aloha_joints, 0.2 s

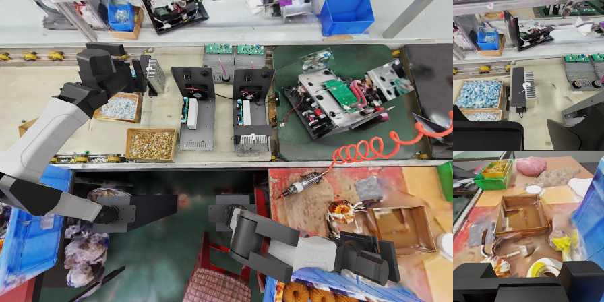R joints -107 91 52 4 -15 -9, -89 -667 163, 1 -84 -55, -100 0 -1, 37. L joints -20 104 93 -26 -11 -9, 482 103 264, 80 -9 -59, -10 -99 0, 70. Camera 82 -227 853, 23 0 -97, -1 -100 0
[-0.352, 1.815, 1.617, -0.447, -0.192, -0.151, 0.95, -1.871, 1.580, 0.905, 0.074, -0.254, -0.156, 0.50]

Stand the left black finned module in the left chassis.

[-0.335, 1.880, 1.631, -0.449, -0.221, -0.172, 0.96, -1.871, 1.580, 0.905, 0.074, -0.254, -0.156, 0.50]
